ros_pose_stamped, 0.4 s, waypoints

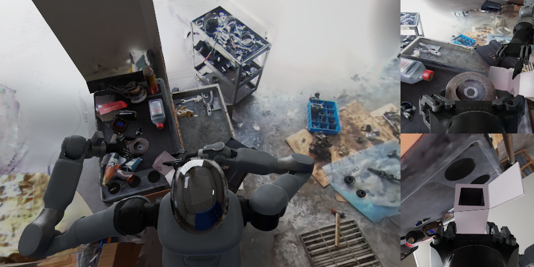R 301 165 98, 9 93 -36, -87 24 42, 54. L 357 287 147, 29 -72 -63, -90 -42 8, 98. Camera -127 -1 1198, 46 -1 -89, -3 -100 -1
right_pose: {position: {x: 0.3009, y: 0.1653, z: 0.0985}, orientation: {x: -0.398, y: 0.721, z: 0.469, w: 0.319}}
right_gripper: {position: 0.0541}
left_pose: {position: {x: 0.3566, y: 0.2870, z: 0.1468}, orientation: {x: 0.771, y: -0.470, z: 0.343, w: 0.259}}
left_gripper: {position: 0.0978}

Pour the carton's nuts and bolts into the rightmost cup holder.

right_pose: {position: {x: 0.2864, y: 0.1530, z: 0.0960}, orientation: {x: -0.421, y: 0.641, z: 0.502, w: 0.399}}
right_gripper: {position: 0.0393}
left_pose: {position: {x: 0.3563, y: 0.2864, z: 0.1466}, orientation: {x: 0.770, y: -0.471, z: 0.342, w: 0.260}}
left_gripper: {position: 0.0838}
